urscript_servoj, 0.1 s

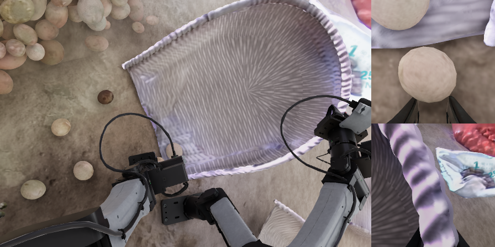R joints -54 58 63 -24 -14 -33, 234 -568 348, 73 -60 -33, -44 -78 44, 21. L joints -75 121 74 -9 2 6, 124 -178 19, 12 -55 -83, -99 -15 -4, 25. Camera 156 194 721, 10 -58 -80, -9 -81 58
servoj([-0.9466, 1.0184, 1.0956, -0.4254, -0.2441, -0.5737]) # right
rq_move(199) # right
servoj([-1.3092, 2.1167, 1.2927, -0.1499, 0.0292, 0.1067]) # left
rq_move(189) # left

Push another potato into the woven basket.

servoj([-0.9436, 1.0062, 1.0774, -0.4472, -0.2190, -0.6076]) # right
rq_move(255) # right
servoj([-1.3030, 2.1612, 1.3288, -0.1470, 0.1004, 0.1494]) # left
rq_move(192) # left
